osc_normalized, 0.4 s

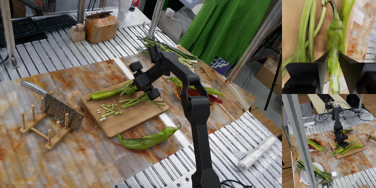R 543 -96 45, 34 29 -89, 90 18 40, 22. Camera -28 479 804, 48 -53 -69, -55 -80 23

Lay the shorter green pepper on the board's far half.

[0.002, -0.001, -0.011, 0.000, 0.000, 0.000, 0.61]
